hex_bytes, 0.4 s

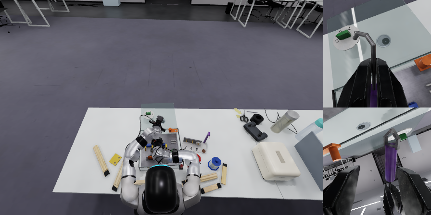R -16 868 475, -5 47 88, -92 -37 15, 39. L -9 821 564, 8 57 81, 95 21 -25, 4. Camera 1027, 1 76 65, 100 -2 0

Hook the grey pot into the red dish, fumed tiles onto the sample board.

7EF87B83683B7817088C8800800800800800800FFF
